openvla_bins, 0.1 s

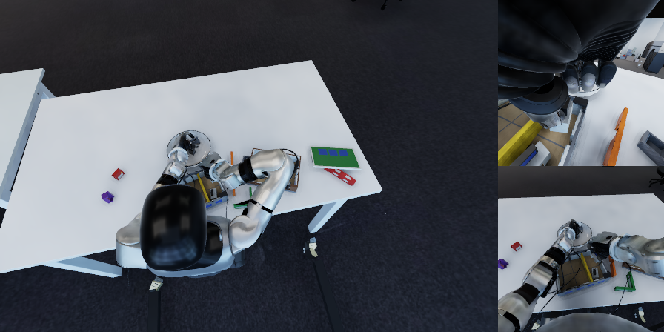R -138 32 845, 2 52 86, 64 65 -40, 21, tips -11 -81 132, -11 -114 131, 0 -81 80, 14 -82 76, 29 -85 72. L -226 -103 984, 60 -9 79, -56 -76 33, 32, tips -7 70 135, -10 115 132, 0 80 79, 14 84 74, 31 84 74. Camera 831, 0 -50 -87

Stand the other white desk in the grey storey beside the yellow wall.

127 129 130 129 128 129 0 128 128 128 128 128 128 128 128 128 128 128 128 128 128 128 128 128 128 128 128 128 108 128 128 128 128 128 128 128 128 128 128 128 128 128 128 128
